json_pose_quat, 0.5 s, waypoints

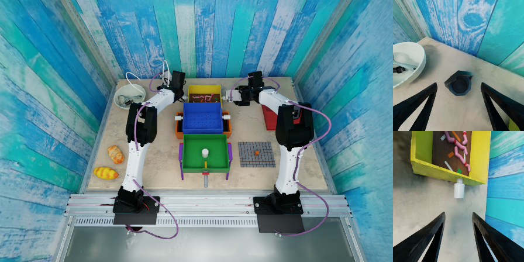R 547 -164 78, 53 41 -74, 80 4 60, 43. L 614 220 92, 71 46 -53, 54 -84 -1, 78. Camera -108 22 852, 49 3 -87, 1 -100 -2
{"right": {"position": [0.547, -0.164, 0.078], "rotation": [0.080, 0.598, 0.716, 0.351], "gripper": 0.043}, "left": {"position": [0.614, 0.220, 0.092], "rotation": [0.141, -0.841, -0.242, -0.464], "gripper": 0.078}}

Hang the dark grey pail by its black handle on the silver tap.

{"right": {"position": [0.559, -0.146, 0.073], "rotation": [0.052, 0.582, 0.709, 0.394], "gripper": 0.044}, "left": {"position": [0.623, 0.224, 0.092], "rotation": [0.138, -0.828, -0.253, -0.481]}}
